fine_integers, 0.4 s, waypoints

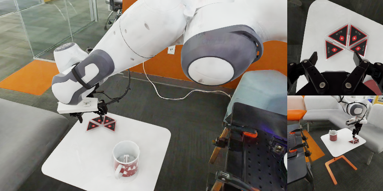R 715 -32 38, -11 -7 -99, -90 -42 13, 87. Camera 312 412 632, 29 -73 -61, -91 -40 5
71507,-3198,3818,25549,-16230,-852,8750

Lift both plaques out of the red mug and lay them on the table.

64996,-324,8570,25856,-16326,-831,8803
